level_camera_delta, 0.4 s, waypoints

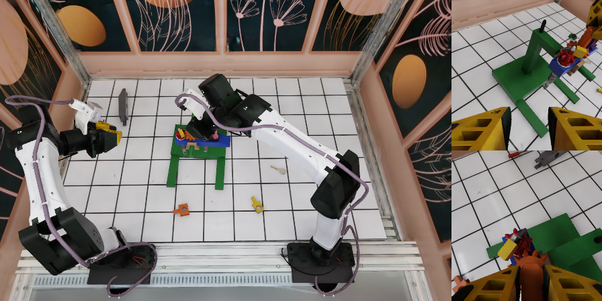R -91 700 482, -63 71 31, 45 1 89, 18. L -299 684 445, 69 47 55, 70 -25 -67, 29. Camera 967, 1 87 49, 100 -1 0

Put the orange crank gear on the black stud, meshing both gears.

R500502500500501500515 L500500500500502500501
